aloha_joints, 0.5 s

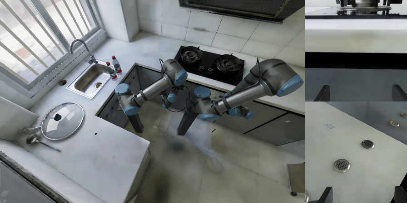R joints -168 -140 -134 -19 151 -239, 167 -614 617, 80 39 -46, 11 65 75, 87. L joints -149 -161 -116 71 130 -17, 330 -182 651, 91 -29 -31, -31 -95 0, 88. Camera -551 0 1698, 51 7 -86, 7 -100 -4
[-2.608, -2.803, -2.019, 1.237, 2.264, -0.290, 1.00, -2.930, -2.440, -2.342, -0.326, 2.628, -4.168, 1.00]

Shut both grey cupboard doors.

[-2.617, -2.796, -2.033, 1.244, 2.272, -0.296, 1.00, -2.945, -2.420, -2.349, -0.359, 2.622, -4.193, 1.00]
